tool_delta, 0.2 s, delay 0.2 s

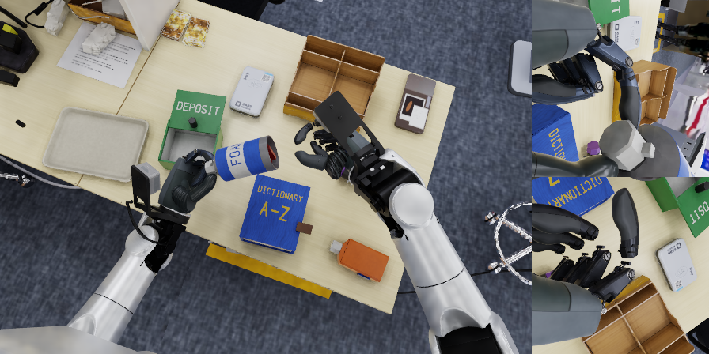R 56 596 239, -93 35 -12, -1 29 96, 19, tips 22 90 50, 6 138 129, -22 86 78, -43 102 81, -63 119 75. L -100 654 220, 91 -40 14, 8 -14 -99, 26, tips 20 -59 62, 14 -133 135, -18 -102 59, -38 -117 64, -56 -130 67. Camera 851, 0 96 30, 100 0 0

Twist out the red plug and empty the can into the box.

R499500508500500500497t500500500 L500501500499499500474t500500500i500500500
